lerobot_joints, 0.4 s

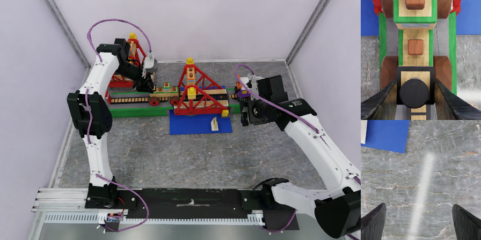R joints 16 68 62 -50 4 5, 269 -236 182, 56 10 -82, 18 -98 0, 60. L joints -5 128 124 -78 50 80, 442 156 160, 1 -76 -65, -100 -2 0, 31. Camera -110 4 850, 49 3 -87, 1 -100 -3
{"right_j1.pos": 15.6, "right_j2.pos": 67.7, "right_j3.pos": 61.7, "right_j4.pos": -49.6, "right_j5.pos": 3.5, "right_j6.pos": 4.9, "right_grip.pos": 69, "left_j1.pos": -5.3, "left_j2.pos": 127.6, "left_j3.pos": 123.8, "left_j4.pos": -78.1, "left_j5.pos": 49.5, "left_j6.pos": 80.2, "left_grip.pos": 36}

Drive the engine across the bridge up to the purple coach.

{"right_j1.pos": 15.6, "right_j2.pos": 67.7, "right_j3.pos": 61.7, "right_j4.pos": -49.6, "right_j5.pos": 3.5, "right_j6.pos": 4.9, "right_grip.pos": 70, "left_j1.pos": -11.6, "left_j2.pos": 127.4, "left_j3.pos": 123.0, "left_j4.pos": -70.1, "left_j5.pos": 48.0, "left_j6.pos": 69.4, "left_grip.pos": 20}
